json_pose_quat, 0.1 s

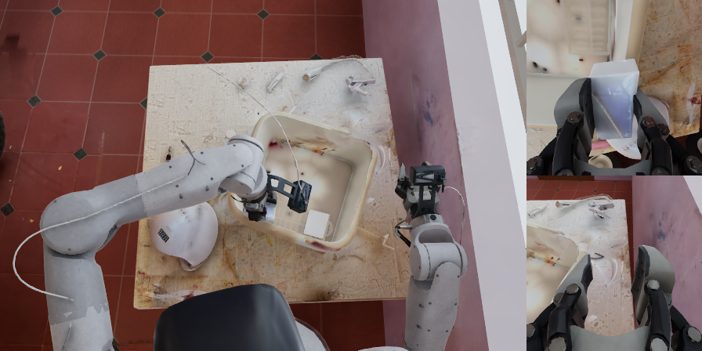R 467 -407 220, 97 -1 -23, -1 -100 0, 41. L 382 -47 179, -10 -18 -98, -96 26 5, 37. Camera 76 -43 1206, 36 0 -93, -3 -100 -1
{"right": {"position": [0.467, -0.407, 0.220], "rotation": [0.003, 0.783, -0.003, 0.621], "gripper": 0.041}, "left": {"position": [0.382, -0.047, 0.179], "rotation": [0.097, 0.608, -0.787, 0.042], "gripper": 0.037}}

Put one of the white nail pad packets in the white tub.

{"right": {"rotation": [0.003, 0.784, -0.002, 0.621], "gripper": 0.040}, "left": {"position": [0.402, -0.072, 0.176], "rotation": [0.104, 0.597, -0.794, 0.041], "gripper": 0.025}}
